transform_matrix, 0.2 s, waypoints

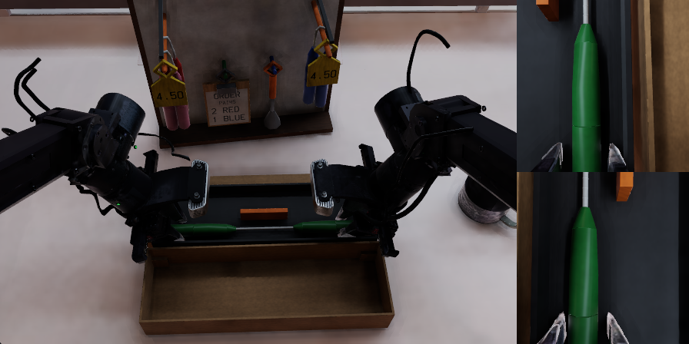R 392 -117 42, -3 44 -90, 100 5 -1, 29. L 383 131 41, 2 -47 -88, -100 -4 0, 27. Camera 4 -1 721, 58 2 -82, 2 -100 -1
right matrix: -0.041 0.999 -0.029 0.392 0.896 0.049 0.441 -0.117 0.442 -0.008 -0.897 0.042; gripper: 0.029
left matrix: 0.032 -0.999 0.016 0.383 -0.884 -0.036 -0.467 0.131 0.467 0.001 -0.884 0.041; gripper: 0.027

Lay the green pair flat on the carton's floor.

right matrix: -0.041 0.999 -0.027 0.392 0.897 0.049 0.440 -0.117 0.441 -0.006 -0.897 0.042; gripper: 0.026
left matrix: 0.034 -0.999 0.016 0.383 -0.884 -0.038 -0.466 0.131 0.466 0.002 -0.885 0.040; gripper: 0.023
